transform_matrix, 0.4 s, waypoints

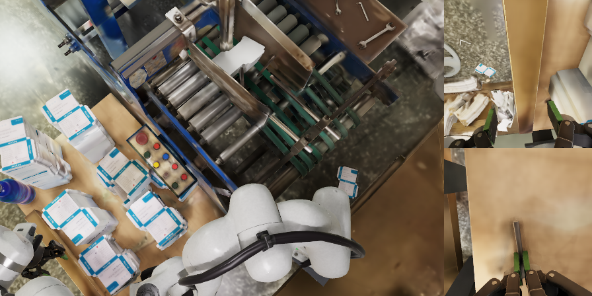R 273 172 13, 0 0 -100, 100 10 0, 6. L 599 361 99, -41 2 -91, -5 -100 1, 73. Camera 202 -57 1468, 17 -20 -97, -75 -66 0
right matrix: -0.096 0.995 -0.005 0.273 0.995 0.096 0.001 0.172 0.002 -0.005 -1.000 0.013; gripper: 0.006
left matrix: 0.909 -0.055 -0.412 0.599 -0.053 -0.998 0.015 0.361 -0.412 0.008 -0.911 0.099; gripper: 0.073

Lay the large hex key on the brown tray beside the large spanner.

right matrix: -0.096 0.995 -0.005 0.274 0.995 0.096 0.001 0.172 0.002 -0.005 -1.000 0.013; gripper: 0.000
left matrix: 0.908 -0.056 -0.415 0.593 -0.053 -0.998 0.017 0.394 -0.415 0.006 -0.910 0.178; gripper: 0.072
